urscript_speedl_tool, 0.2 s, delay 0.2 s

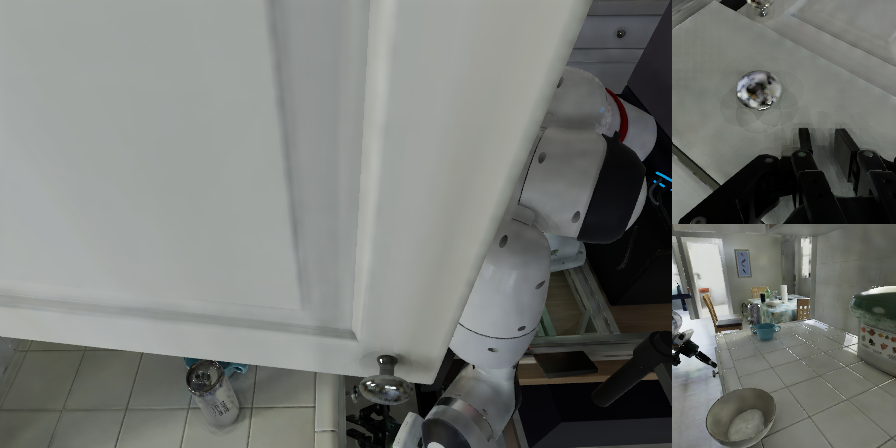R 33 937 285, -66 59 45, 0 61 -80, 20. Camera 819, 0 75 66, 100 0 0

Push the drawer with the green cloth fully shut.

speedl(in_tool([-0.028, 0.000, 0.026, 0.01, 0.01, 0.01]), a=5)
rq_move(193)
